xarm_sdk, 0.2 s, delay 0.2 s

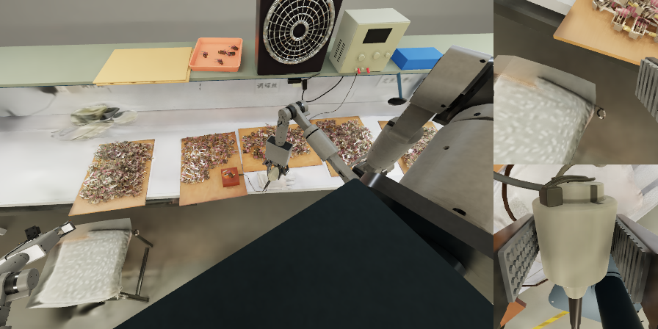R 412 -389 72, -4 2 -100, -90 -44 3, 45. L 602 436 108, 73 0 -68, 0 -100 -1, 81. Base. Head -31 54. Camera 53 -32 833, 50 -30 -81, -51 -86 0
right.set_servo_cartesian([411.5, -388.6, 71.6, 178.3, 2.1, -64.0])
right.set_gripper_position(469)
left.set_servo_cartesian([602.0, 435.7, 108.3, -179.6, -47.1, -0.5])
left.set_gripper_position(850)
base.move(0.0, 0.0, 0.0)
head.move(-31.5, 54.4)

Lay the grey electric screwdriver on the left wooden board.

right.set_servo_cartesian([435.2, -317.7, 99.5, 178.5, 1.0, -80.0])
right.set_gripper_position(334)
